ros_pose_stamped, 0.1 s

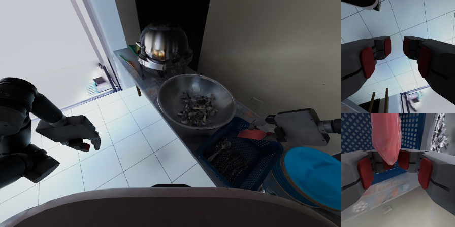R 428 -455 128, 46 35 -82, 65 50 58, 7. L 330 415 110, 7 10 -99, -21 97 9, 33. Base. Head 0 50. Camera 78 0 701, 63 0 -77, 0 -100 0
right_pose: {position: {x: 0.4276, y: -0.4546, z: 0.1281}, orientation: {x: 0.424, y: 0.854, z: 0.270, w: 0.136}}
right_gripper: {position: 0.0067}
left_pose: {position: {x: 0.3299, y: 0.4149, z: 0.1101}, orientation: {x: -0.102, y: 0.993, z: 0.049, w: 0.038}}
left_gripper: {position: 0.0330}
base: {forward: 0.0000, left: 0.0000, turn_left: 0.000}
head: {pan: 0.000, tilt: 0.879}

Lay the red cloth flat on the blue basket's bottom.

right_pose: {position: {x: 0.4290, y: -0.4545, z: 0.1202}, orientation: {x: 0.425, y: 0.854, z: 0.268, w: 0.136}}
right_gripper: {position: 0.0060}
left_pose: {position: {x: 0.3296, y: 0.4149, z: 0.1100}, orientation: {x: -0.102, y: 0.993, z: 0.049, w: 0.037}}
left_gripper: {position: 0.0302}
base: {forward: 0.0001, left: -0.0002, turn_left: 0.000}
